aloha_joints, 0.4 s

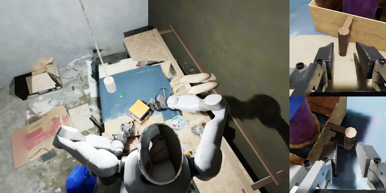R joints 20 63 -98 75 75 -1 -12, 554 13 51, 27 62 -74, 93 -35 5, 27. L joints 1 -37 102 -109 -63 -31 -49, 408 154 38, 80 -33 -50, -37 -93 2, 34. Camera -86 40 1342, 50 0 -87, -3 -100 -2
[0.025, -0.642, 1.782, -1.906, -1.095, -0.539, -0.856, 0.34, 0.341, 1.096, -1.717, 1.306, 1.313, -0.025, -0.218, 0.27]

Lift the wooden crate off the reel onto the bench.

[0.070, -0.648, 1.709, -1.872, -1.113, -0.510, -0.828, 0.00, 0.314, 1.124, -1.710, 1.260, 1.317, -0.014, -0.220, 0.00]
